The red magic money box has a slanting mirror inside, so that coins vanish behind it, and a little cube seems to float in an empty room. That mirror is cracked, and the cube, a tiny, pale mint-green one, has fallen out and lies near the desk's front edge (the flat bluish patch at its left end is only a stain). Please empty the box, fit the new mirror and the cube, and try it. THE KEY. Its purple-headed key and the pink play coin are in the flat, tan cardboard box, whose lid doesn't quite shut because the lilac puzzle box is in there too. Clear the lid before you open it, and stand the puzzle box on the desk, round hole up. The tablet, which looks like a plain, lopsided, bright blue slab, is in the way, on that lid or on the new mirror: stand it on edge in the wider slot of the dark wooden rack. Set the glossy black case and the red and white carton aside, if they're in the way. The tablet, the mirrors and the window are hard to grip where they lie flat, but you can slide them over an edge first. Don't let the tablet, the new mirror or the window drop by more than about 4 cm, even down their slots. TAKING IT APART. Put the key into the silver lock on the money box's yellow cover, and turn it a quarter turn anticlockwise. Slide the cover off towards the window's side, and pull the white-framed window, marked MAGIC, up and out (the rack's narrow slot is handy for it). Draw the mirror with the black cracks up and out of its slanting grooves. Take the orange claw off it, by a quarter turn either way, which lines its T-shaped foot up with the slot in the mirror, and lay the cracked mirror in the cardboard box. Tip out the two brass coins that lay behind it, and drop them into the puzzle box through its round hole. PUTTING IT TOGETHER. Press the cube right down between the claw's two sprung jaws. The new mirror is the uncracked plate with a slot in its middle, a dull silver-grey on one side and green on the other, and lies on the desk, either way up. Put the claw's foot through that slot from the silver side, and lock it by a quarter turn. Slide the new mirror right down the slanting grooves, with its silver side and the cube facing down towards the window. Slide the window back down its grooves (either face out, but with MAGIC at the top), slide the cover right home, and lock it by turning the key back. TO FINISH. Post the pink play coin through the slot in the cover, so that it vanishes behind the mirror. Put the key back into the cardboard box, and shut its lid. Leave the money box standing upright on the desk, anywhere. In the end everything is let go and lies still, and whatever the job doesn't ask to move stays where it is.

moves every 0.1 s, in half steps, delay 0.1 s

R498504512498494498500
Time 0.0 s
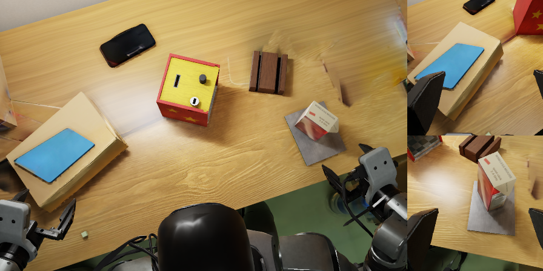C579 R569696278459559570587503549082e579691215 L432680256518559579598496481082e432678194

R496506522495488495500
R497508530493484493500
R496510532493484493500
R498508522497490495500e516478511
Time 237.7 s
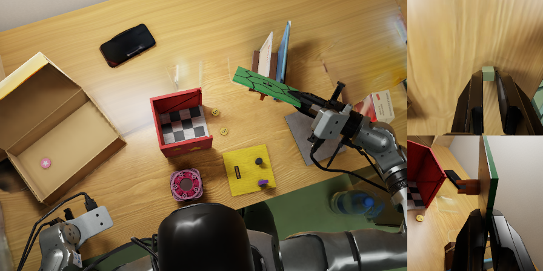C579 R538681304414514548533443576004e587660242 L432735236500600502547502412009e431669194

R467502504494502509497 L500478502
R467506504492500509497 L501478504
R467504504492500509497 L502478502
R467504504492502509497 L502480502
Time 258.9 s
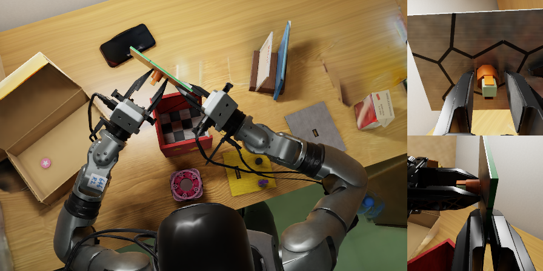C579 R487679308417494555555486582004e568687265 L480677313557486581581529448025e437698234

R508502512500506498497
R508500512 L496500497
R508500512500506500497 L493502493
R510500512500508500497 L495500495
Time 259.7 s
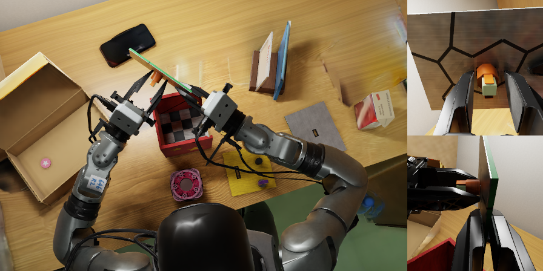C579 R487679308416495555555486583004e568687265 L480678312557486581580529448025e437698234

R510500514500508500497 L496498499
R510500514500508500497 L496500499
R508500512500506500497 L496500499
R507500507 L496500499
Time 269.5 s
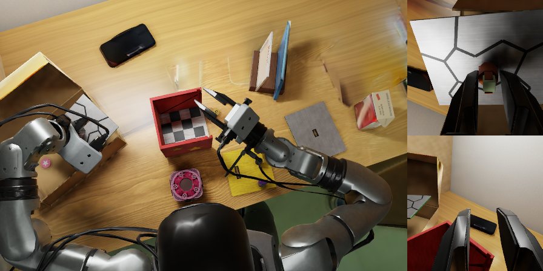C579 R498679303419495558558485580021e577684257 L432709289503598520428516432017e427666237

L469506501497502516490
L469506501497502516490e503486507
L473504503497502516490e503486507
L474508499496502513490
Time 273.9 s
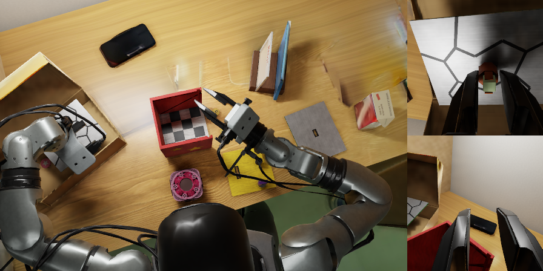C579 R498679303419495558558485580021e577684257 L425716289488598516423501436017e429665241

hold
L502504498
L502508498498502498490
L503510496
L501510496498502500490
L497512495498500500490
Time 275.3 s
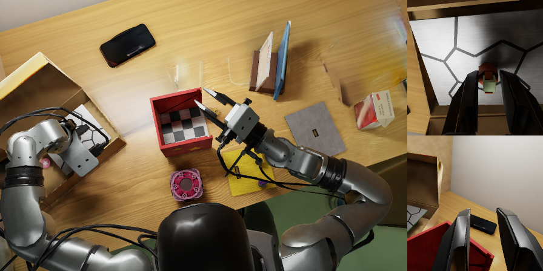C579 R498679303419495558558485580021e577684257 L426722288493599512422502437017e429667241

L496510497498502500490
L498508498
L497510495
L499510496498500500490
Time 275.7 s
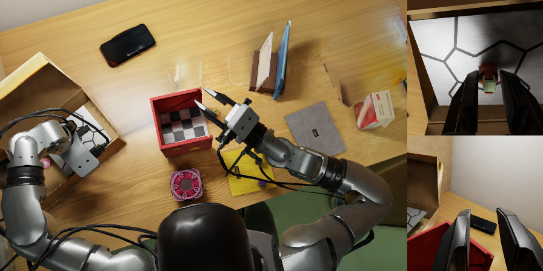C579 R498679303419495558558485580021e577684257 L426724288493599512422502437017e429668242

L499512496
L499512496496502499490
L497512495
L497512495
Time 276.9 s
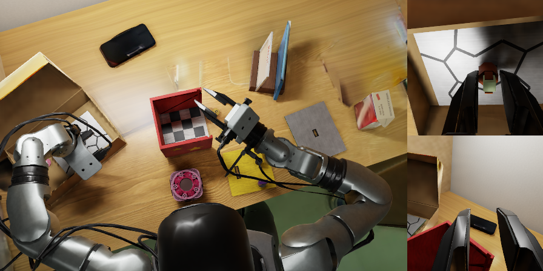C579 R498679303419495558558485580021e577684257 L427731286495599510422502438017e430671242

L496510501
L496506499
L500500500
L500500500500500500490
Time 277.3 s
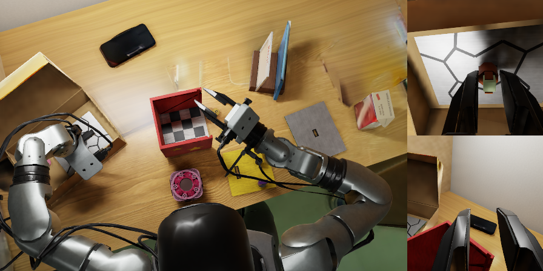C579 R498679303419495558558485580021e577684257 L427732287495599510422503438017e430671243

hold
hold
hold
hold
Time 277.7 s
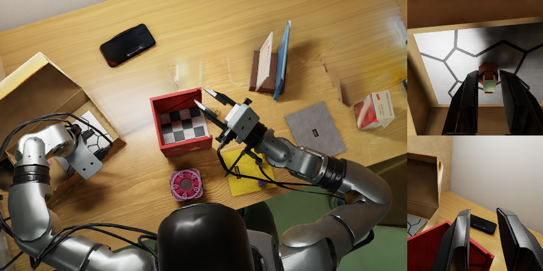C579 R498679303419495558558485580021e577684257 L427732287495599510422503438017e430671242

L498498498500486500490
L498496498500470498490
L500496500503456494490
L502496502503452494490
L502496502505452495490
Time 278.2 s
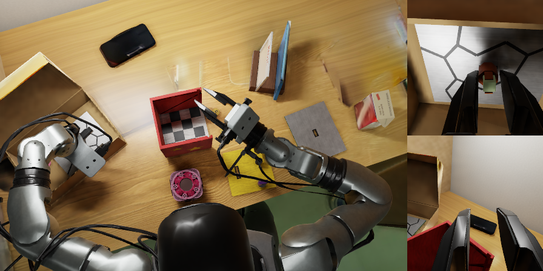C579 R498679303419495558558485580021e577684257 L427732286495599509436504423017e429671241

L502496502505452495490
L502496502505452493490
L501496504505452493490
L501496504505452495490
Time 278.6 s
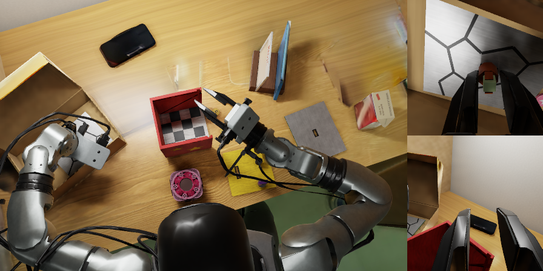C579 R498679303419495558558485580021e577684257 L427732286495599509461507408017e428672239

L502496502505452495490
L502496502505452495490
L500496502503452494490
L500496502503452494490
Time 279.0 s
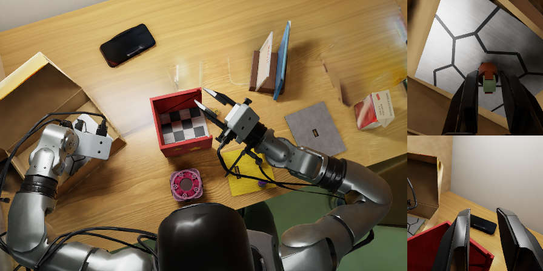C579 R498679303419495558558485580021e577684257 L427732286494599510484509402017e428672238

L500496502505452495490
L500496502505452495490e500514498
L499496504505452495490e502516500
L499496506505452495490
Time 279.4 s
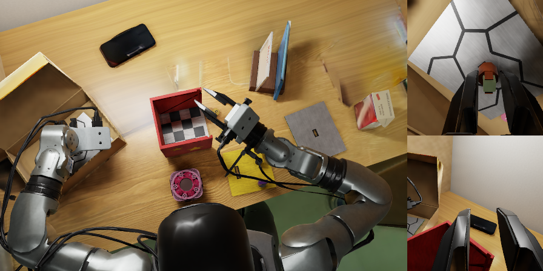C579 R498679303419495558558485580021e577684257 L427732286495599509517510402017e428673238

L501496504505454497490
L499496504505452495490
L500496502505452495490
L500496502505452495490
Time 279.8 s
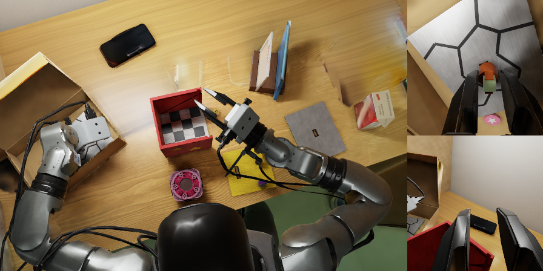C579 R498679303419495558558485580021e577684257 L427732287495599509544511411017e429675239

L500496502505452497490
L500496502505452497490
L500496502505452497490
L500496502505470497490
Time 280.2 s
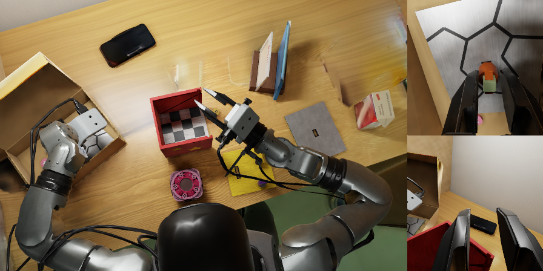C579 R498679303419495558558485580021e577684257 L427732287494599510567511427017e429677240

L500496502502486498490
L498496502
L498496502
L500496502
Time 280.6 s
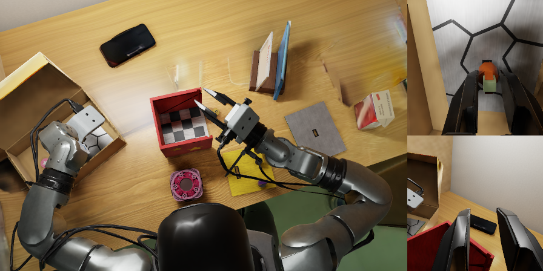C579 R498679303419495558558485580021e577684257 L427732287495599510572511431017e430677241

L498496502
L498496502
L498496502
L498496502
L498496502
L500496502
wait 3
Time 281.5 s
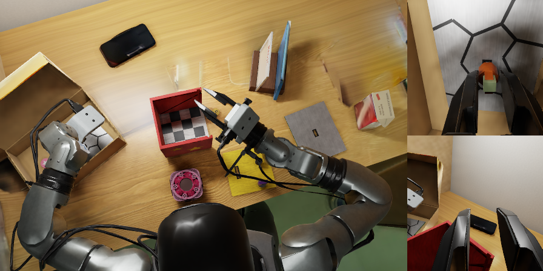C579 R498679303419495558558485580021e577684257 L427731287495599510572511432017e430677241

R508510501495500495500 L498494502
R516520503492502490500 L498490502
R520526504488502488500 L498488502
R520524502488502488500 L497484504
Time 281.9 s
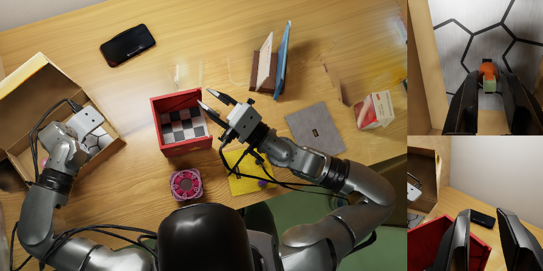C579 R500682304419500559558485580021e578682257 L428731287495599510572510431017e430677241

R516518501490502490500 L497486504
R514518500490502490506 L498480502
R512518500489502492506 L498472502
R514522500490502490500 L496466501
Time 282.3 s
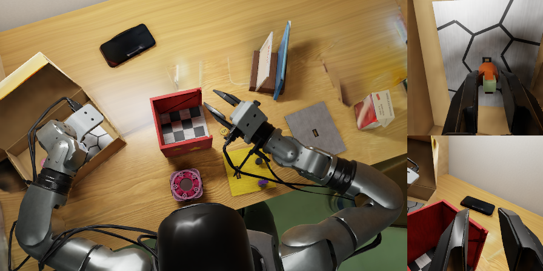C579 R503686304420510559558487580026e580679255 L428727287496599510572510432017e429675241

R514522500490502490500 L496466499
R516522501490502490500 L496468497
R516522501490502490500 L496466499
R516526501490502490500 L496478499
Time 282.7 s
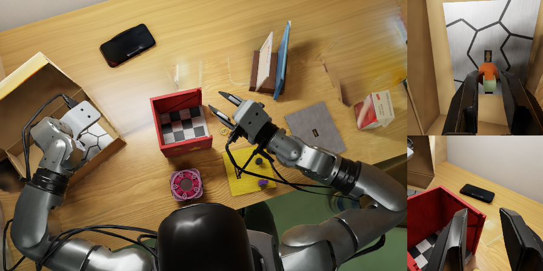C579 R505689304422518559558488580027e581677255 L428722287496599511572511431017e429672241

R516528501490502490500 L496490499
R518532501490502490500
R518534499488502488500 L496498501
R516536499488502488500 L496498501
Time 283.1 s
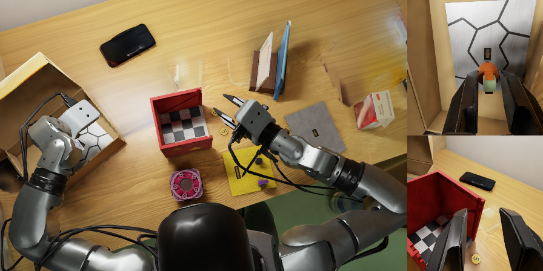C579 R508695304423527558558489581027e582676254 L428720287495599510572510431017e429671241

R514528500490502490500
R510528500489502492506
R511532498489502492506
R509534495489502492500
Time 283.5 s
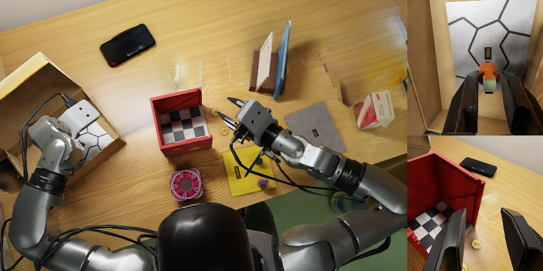C579 R510699303425534557558491581030e582675253 L428720287495599510572511431017e429671241

R509534495489502492500
R509538494490502490500
R509538494490502490500 Le500488500
R507530495491502492500 Le500488500
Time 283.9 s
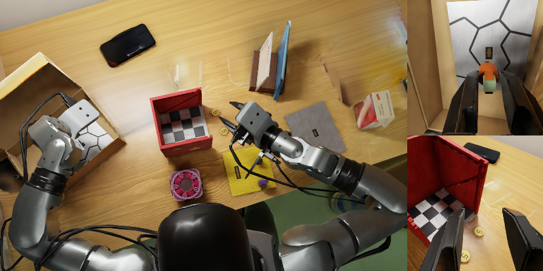C579 R511705302427541555558493581032e582676254 L427720287494599511572512431017e429671241

R507530497491502492500 L503504496
R505532495491502492500 L503508496
R503536494491502492500 L502504498
R503534494491502492500 L502504498
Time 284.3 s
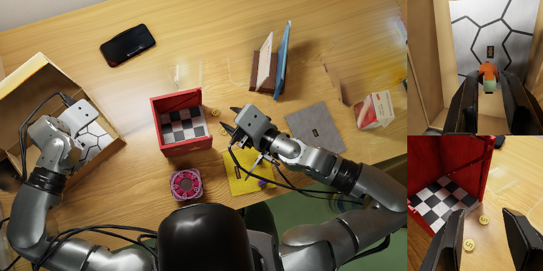C579 R511710301429547553558496582032e582677254 L427720287494599511572512432017e429670241

R505534495494502491500 L502502498
R505534497494502491500
R505532497494500491500
R504526499495500493500 L502504498
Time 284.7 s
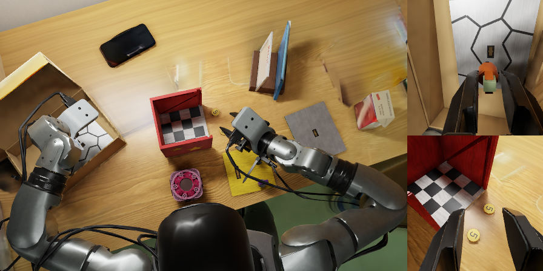C579 R512716299432553550558498581032e581679254 L427720287494599511572512432017e429669241

R503524496495500493506 L502504498
R501522496495500495506
R503522496495502495500
R502520498497502495500
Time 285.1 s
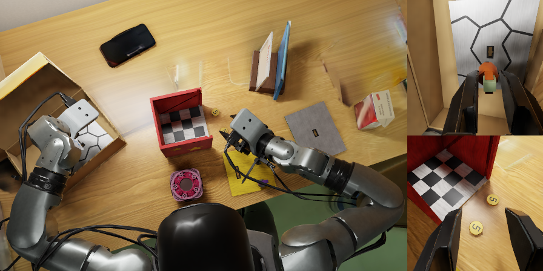C579 R512720298433557548558499581037e580680255 L427720287494599511572512432017e429670241

R500520498497500495500
R503520496497500493500
R502516498
R500512498499500496500
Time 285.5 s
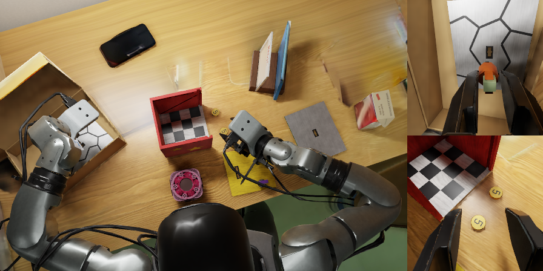C579 R512724297435560547558500581037e579682255 L427720287494599510572511431017e429670241

R500512500
R502512498498500498500
R502510500498502498500
R500510498
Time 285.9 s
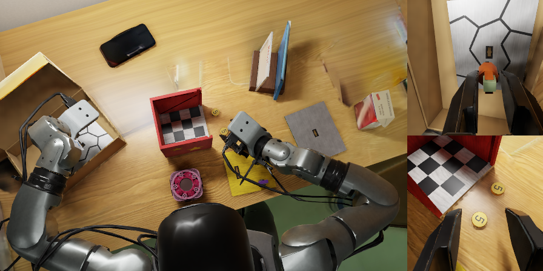C579 R512725297436561546558500581037e579682255 L427720287494599510572511431017e429670241

R500512498496500497500
R500512498
R501512496
R500508498498500498500
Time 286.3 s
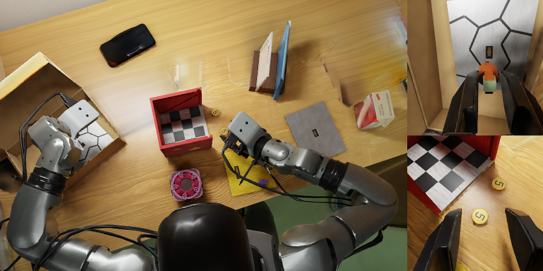C579 R512727297437562546559500581037e579683255 L427720287494599510572511431017e429670241

R500508498
R500510498499500496500
R500510498
R500512498498500498500
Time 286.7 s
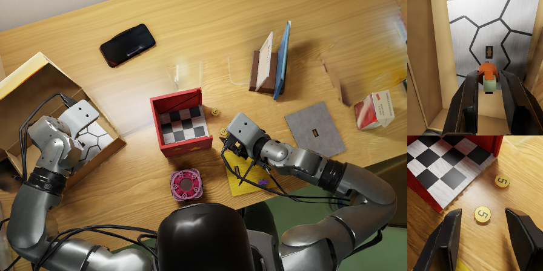C579 R512729296437564545558501581037e578684255 L427720287494599510572511431017e429670241

R500506500
hold
hold
hold
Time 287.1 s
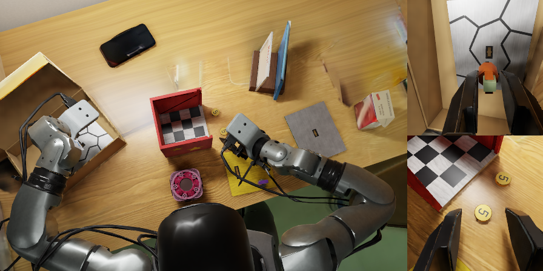C579 R512729296437564545558501581037e578684256 L427720287494599510572511431017e429670241

R500504500
R498508502
R497508504
R497508504
R497506506
R497506506
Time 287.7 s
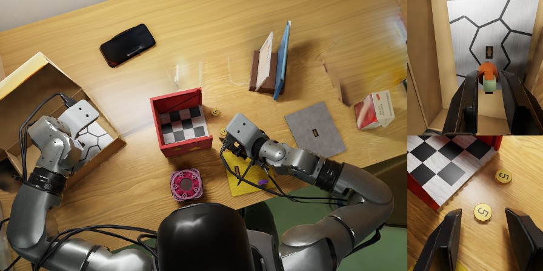C579 R512731297438564545559501581037e578685256 L427720287494599510572511431017e429670241

R497506506
R497506506
R495506505
R495504503
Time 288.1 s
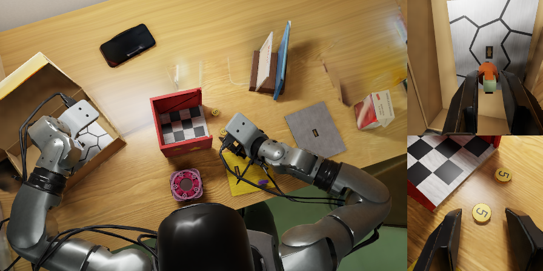C579 R512733297438564545559500581037e577686256 L427720287494599510572511431017e429670241

R497504504
R497504504
R498506502
R496506501
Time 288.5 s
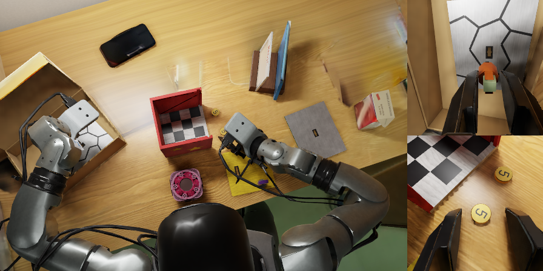C579 R512733298438564545559500581037e576687256 L427720287494599510572511431017e429670241

R498506502
R498508500
R498508502
R498510500
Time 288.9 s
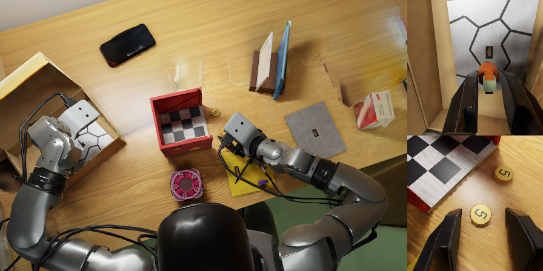C579 R511735298438564545559500581037e576687256 L427720287494599510572511431017e429670241

R500508500
R500508498
R501510496
R501514496
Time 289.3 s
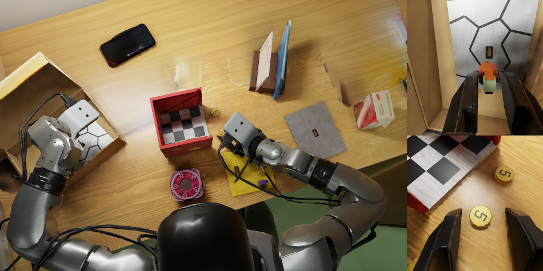C579 R511735299438563546559500581037e575688256 L427720287494599510572511431017e429670241

R500500500500500500500
R500500500
hold
hold
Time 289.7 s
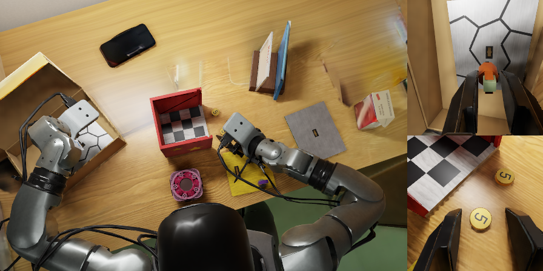C579 R511735299437562546559500581037e575688256 L427720287494599510572511431017e429670241

hold
R500502498500500500462
R500502498500500500462
R500500498500500500477
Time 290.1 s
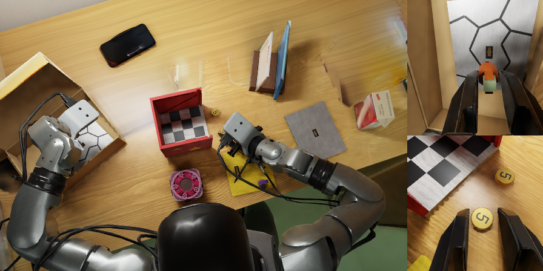C579 R511735299437562546559500581019e575688256 L427720287494599510572511431017e429670241

R500502498498500500482
R500502498498500500482
R500502498500500500482
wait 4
R500472498
R500442498
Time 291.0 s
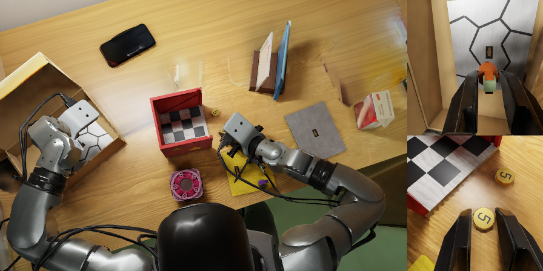C579 R511735298437563546559500581019e576687256 L427720287494599510572511431017e429670241

R499422494500494502490
R498422487502490502490
R502434478500484502490
R501438472500480502490
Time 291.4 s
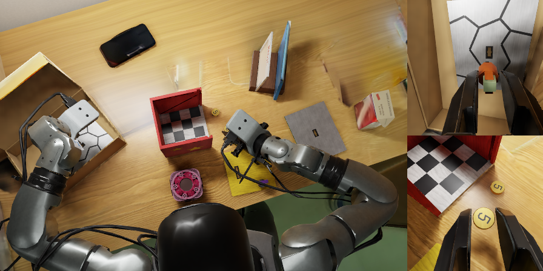C579 R513723297436564543555499583019e579679256 L427720287494599510572511431017e429670241

R498442455500468502490
R494444442500460500490
R487458447502464500490
R481472460502470502490
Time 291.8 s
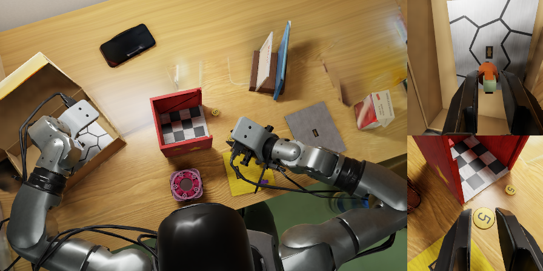C579 R513715289431565531540499592019e582672255 L427720287494599510572511431017e429670241

R481482468502476502490
R486486475502478500490
R491490482502484500490
R488492486502486500490
